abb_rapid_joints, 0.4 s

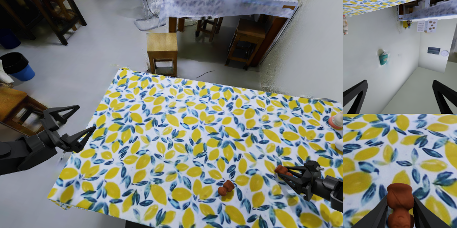R joints -8 69 77 -77 -47 9 -28, 330 -402 33, 55 51 -66, 66 -75 -3, 36. L joints 54 -72 -116 97 -123 -1 -53, 449 300 234, 70 -72 -4, 72 69 4, 99. Torso joints 20. Base. Camera 219 24 646, 52 1 -86, 1 -100 0
T_ROB_R: MoveAbsJ [-7.8,68.9,76.6,-77.0,-47.1,9.3,-28.1], vmax, fine, tool0;
T_ROB_R: g_MoveTo 35.9;
T_ROB_L: MoveAbsJ [53.8,-72.2,-115.5,97.0,-123.2,-0.6,-53.5], vmax, fine, tool0;
T_ROB_L: g_MoveTo 99.3;
Set_torso [20.0];
Set_base [0.0,0.0,0.0];

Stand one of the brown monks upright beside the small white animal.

T_ROB_R: MoveAbsJ [-15.0,70.6,76.6,-71.5,-45.1,20.3,-17.1], vmax, fine, tool0;
T_ROB_R: g_MoveTo 0.0;
T_ROB_L: g_MoveTo 99.8;
